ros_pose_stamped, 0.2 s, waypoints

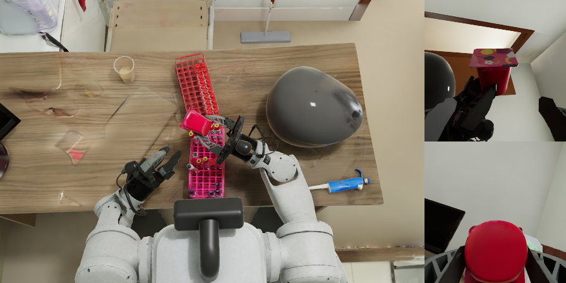R 366 14 256, 38 86 34, 81 -49 32, 48. L 303 95 214, 60 -71 37, -14 37 92, 81. Camera -46 -6 1268, 34 -1 -94, -3 -100 0
right_pose: {position: {x: 0.3662, y: 0.0143, z: 0.2560}, orientation: {x: -0.421, y: -0.391, z: -0.753, w: 0.321}}
right_gripper: {position: 0.0483}
left_pose: {position: {x: 0.3035, y: 0.0948, z: 0.2139}, orientation: {x: 0.512, y: 0.226, z: 0.234, w: 0.795}}
left_gripper: {position: 0.0813}

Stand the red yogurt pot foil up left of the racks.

right_pose: {position: {x: 0.3669, y: 0.0136, z: 0.2570}, orientation: {x: -0.421, y: -0.389, z: -0.754, w: 0.321}}
right_gripper: {position: 0.0425}
left_pose: {position: {x: 0.3073, y: 0.0915, z: 0.2154}, orientation: {x: 0.512, y: 0.226, z: 0.233, w: 0.795}}
left_gripper: {position: 0.0822}
